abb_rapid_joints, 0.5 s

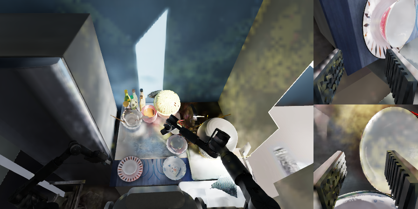R joints -26 91 23 -48 27 79 24, 697 -169 78, 44 -22 -87, 31 -87 38, 36. L joints 42 44 -36 -103 -90 78 -35, 403 334 133, -10 -55 -83, -14 -82 56, 39. Camera -48 8 1262, 66 -4 -75, -5 -100 1
T_ROB_R: MoveAbsJ [-26.4,91.2,22.6,-47.8,27.2,78.8,24.0], vmax, fine, tool0;
T_ROB_R: g_MoveTo 35.7;
T_ROB_L: MoveAbsJ [42.2,44.4,-35.6,-103.0,-90.1,78.3,-35.5], vmax, fine, tool0;
T_ROB_L: g_MoveTo 38.6;

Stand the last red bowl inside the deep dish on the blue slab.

T_ROB_R: MoveAbsJ [-27.5,93.3,23.8,-39.7,25.5,72.9,21.8], vmax, fine, tool0;
T_ROB_R: g_MoveTo 17.2;
T_ROB_L: g_MoveTo 39.5;
